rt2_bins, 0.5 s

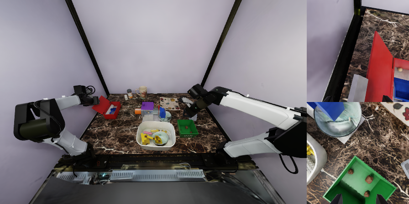R 232 -220 186, 32 24 -92, 61 -79 1, 40. L 412 521 154, 72 17 -68, 24 -97 1, 56. Camera -170 14 643, 76 -1 -65, -1 -100 0

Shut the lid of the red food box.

0 128 128 128 128 128 128 147 128 94 138 166 136 114 138
